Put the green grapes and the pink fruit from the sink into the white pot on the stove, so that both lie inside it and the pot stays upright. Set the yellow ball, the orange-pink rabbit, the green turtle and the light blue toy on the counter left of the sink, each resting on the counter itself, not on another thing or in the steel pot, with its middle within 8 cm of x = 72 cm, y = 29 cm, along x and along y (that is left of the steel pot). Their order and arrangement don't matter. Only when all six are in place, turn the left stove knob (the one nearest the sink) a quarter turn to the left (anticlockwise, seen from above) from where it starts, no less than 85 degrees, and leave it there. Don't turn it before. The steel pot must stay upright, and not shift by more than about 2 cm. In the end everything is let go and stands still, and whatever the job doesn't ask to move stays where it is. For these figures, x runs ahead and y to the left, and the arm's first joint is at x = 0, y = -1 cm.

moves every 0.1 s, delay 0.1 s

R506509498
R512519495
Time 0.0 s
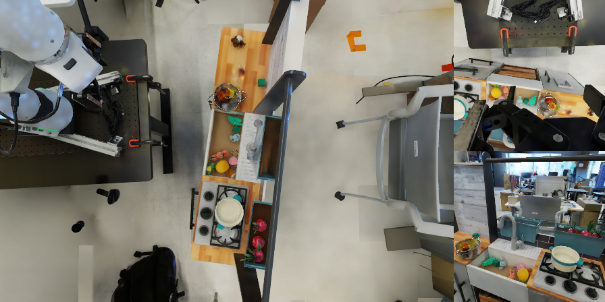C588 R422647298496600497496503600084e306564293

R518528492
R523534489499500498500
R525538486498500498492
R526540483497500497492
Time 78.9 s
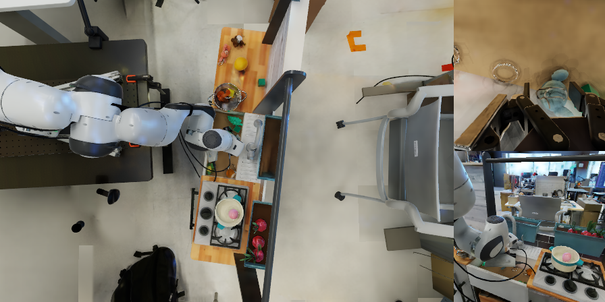C588 R509796273527596504474503596051e411656279

R501503504
R501504504
R500504503
R500503502
hold
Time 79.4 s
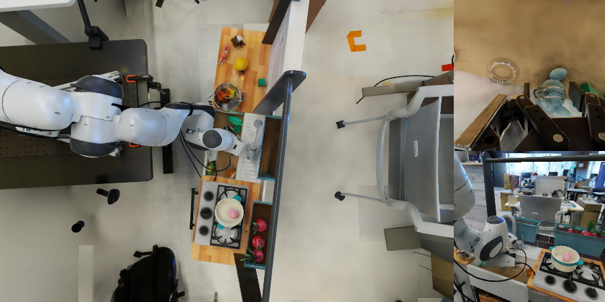C588 R510797274528596505474503597051e411657279

hold
hold
hold
hold
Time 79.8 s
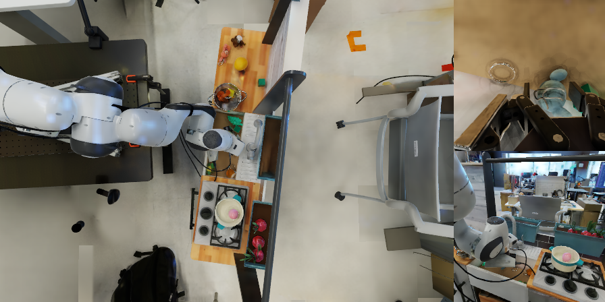C588 R510797274528596505473502596051e411657278

hold
hold
R501499501500502500500
R503499501499504500500
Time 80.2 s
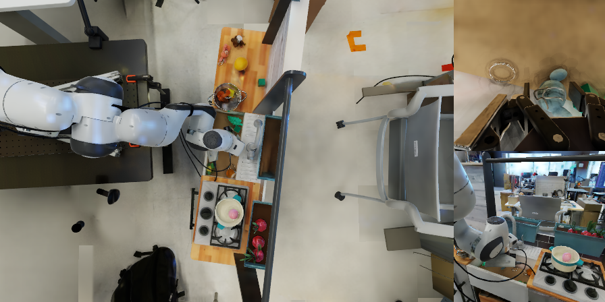C588 R510797274528596505474502596051e411657278

R503499501499504500460
R502499501499503500460
R501500500499502500460
R500500498498502500460
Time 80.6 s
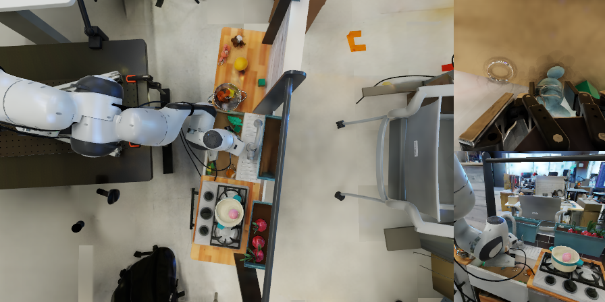C588 R510797275528596506475501597036e411657279

R500501498498502501467
R500501498498502500468
R500501499499501500468
hold
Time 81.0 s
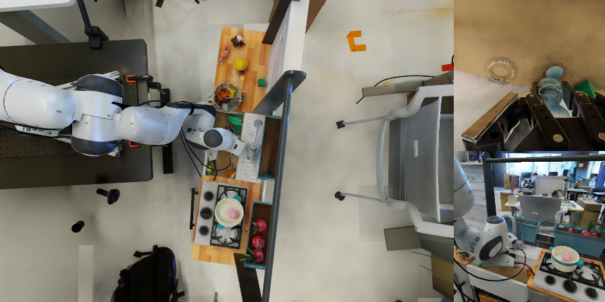C588 R510797274528596504476502597032e411657280

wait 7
R499493500
R497486500
R496478500
R494471500
R492463501
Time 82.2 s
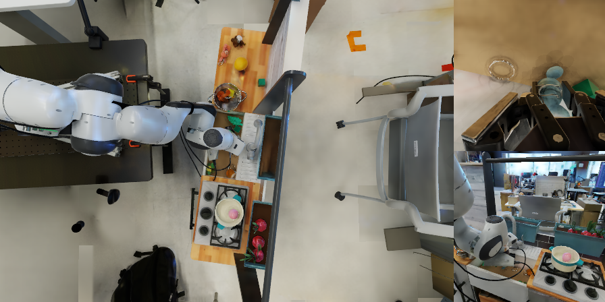C588 R511796274528596504477503597032e411656280

R490457501
R487451503
R485448506500499501490
R480445512501497501490
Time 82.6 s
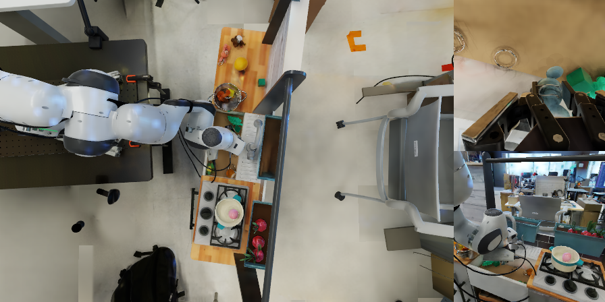C588 R510788274529596504477503597032e412647279

R476443517501496501490
R472442523501494501490
R470440529502492501490
R468438535502490500490
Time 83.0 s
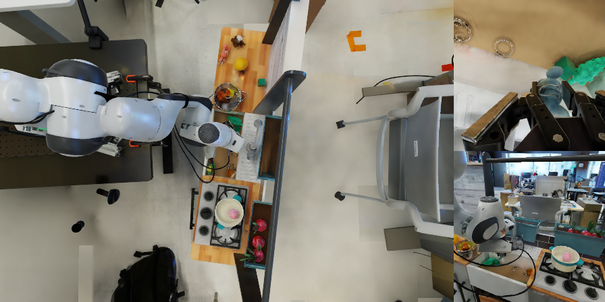C588 R508775277528596505474503597032e412632279

R466437538502488500490
R465437543502486499490
R465439547502485499490
R468447548502484499490
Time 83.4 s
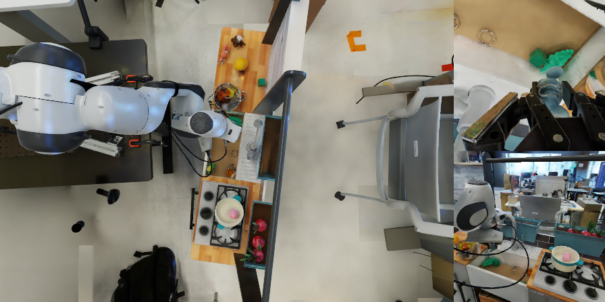C588 R503760288528596509467501594032e409617280

R471455548501484499490
R474462546501485499490
R478470546501485498490
R481475547501485498490
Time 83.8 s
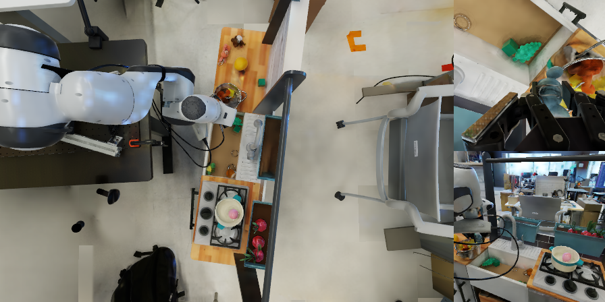C588 R497750303527595515455499589032e406607282

R484478548501484498490
R488482534500488498490
R491486535500488498490
R492489538500487498490
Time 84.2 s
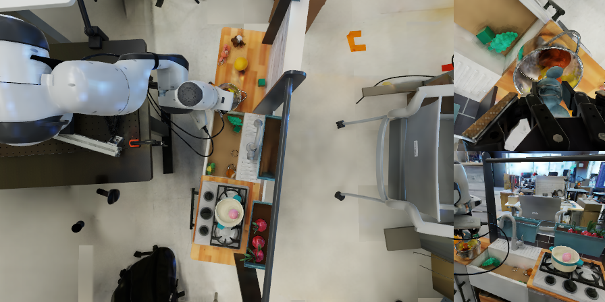C588 R494747315526595520446497584032e404604284

R493490545500485497490
R494491536500488498490
R497496538500488498490
R500500540501487498490
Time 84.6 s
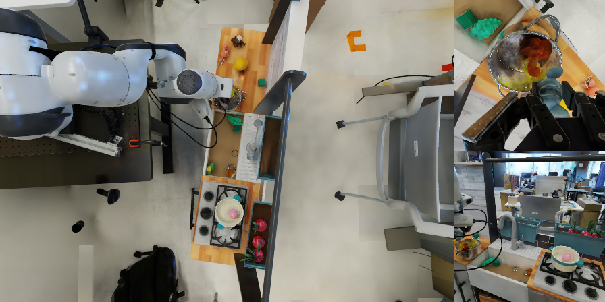C588 R493745326525594523438497579032e405604287

R503504546501486498490
R505504536501489498490
R508508537501489498490
R511512538501488499490
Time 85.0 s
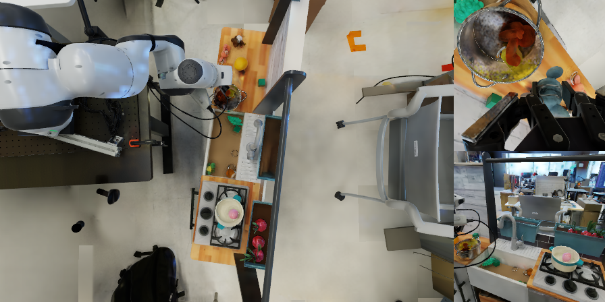C588 R493747337524594526431497573032e406607290

R514515543501487499490
R512511534501490499490
R514517533501490498490
R514522532501490498490
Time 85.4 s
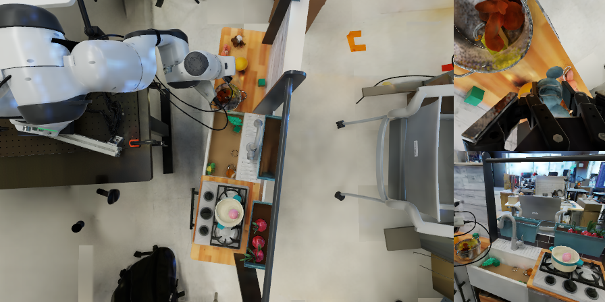C588 R495751347522593529426497567032e409613294

R515526532501490499490
R513520525501492499490
R511521518501494499490
R509521512500495499490
